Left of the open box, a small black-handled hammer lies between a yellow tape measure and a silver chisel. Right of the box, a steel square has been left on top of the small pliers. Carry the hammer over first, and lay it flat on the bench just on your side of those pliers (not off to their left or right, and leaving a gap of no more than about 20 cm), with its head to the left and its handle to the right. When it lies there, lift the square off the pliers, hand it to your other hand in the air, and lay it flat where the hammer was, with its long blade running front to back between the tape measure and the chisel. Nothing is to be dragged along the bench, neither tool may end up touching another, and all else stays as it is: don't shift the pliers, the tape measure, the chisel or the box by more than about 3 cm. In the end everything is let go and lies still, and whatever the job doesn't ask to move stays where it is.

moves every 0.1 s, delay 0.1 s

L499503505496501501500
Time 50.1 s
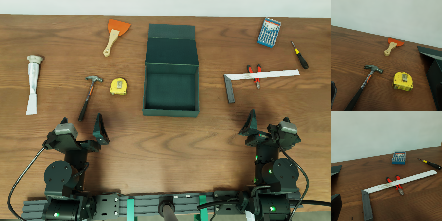C571 R580651298520511597597510479099 L445655296495515599598484507099

L498505510491502501500
L497508517484504502493
L499501522482507504493
L501492527484509504493
L501491529484510505500
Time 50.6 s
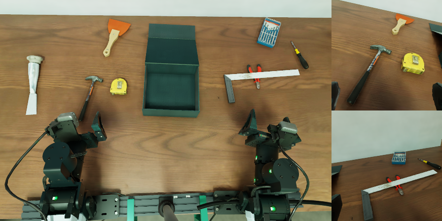C571 R580651298520511597597510479099 L442664301496539592599487510091

L500492531484510505493
L499493532483510505495
L498495532483510505493
L497494532483510505495
L496494533484510505493
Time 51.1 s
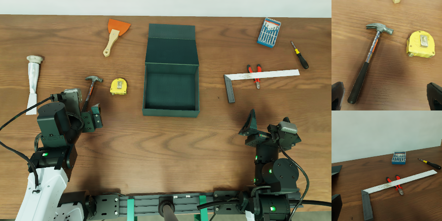C571 R580651298520511597597510479099 L442669310502569573600492505081

L495494535485510505495
L494496535484509505494
L494497535483509505500
L493497537484509505493
L492498538484508506495
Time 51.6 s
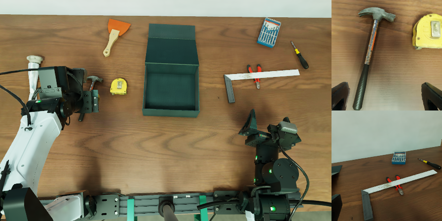C571 R580651298520511597597510479099 L440674320506590542600495496069

L492500537483508506493
L491502537483508506495
L493499529491507505500
L495500527493507505500
L496499523491507505500
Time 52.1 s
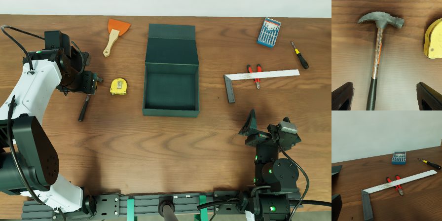C571 R580651298520511597597510479099 L438677329505598518599496490062

L496501526491506505500
L496501521495505504500
L496500518496504503491
L496499516496504503491
L497500518495504503500
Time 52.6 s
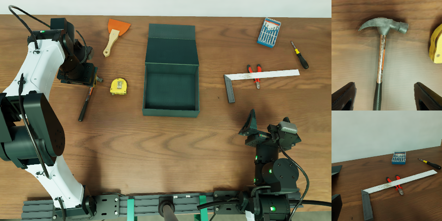C571 R580651298520511597597510479099 L437678334503600504599497486056

L497502516495504503500
L498502516496505503500
L497502516496505502500
L498501514497504502500
L498500512499503502500
